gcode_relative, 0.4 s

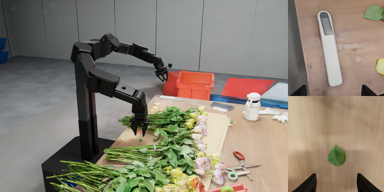R 481 -421 46, 0 -1 -100, 100 -1 0, 45. L 418 323 147, 46 -24 -85, -18 -97 17, 59. Camera 973 -1739 788, -31 89 -34, 94 33 0

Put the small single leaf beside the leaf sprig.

T1 G91 G1 X0.5 Y5.2 Z-17.5 A0.5 B0.3 C2.1 S45.1
T2 G91 G1 X0.0 Y0.0 Z0.0 A0.0 B0.0 C0.0 S59.6
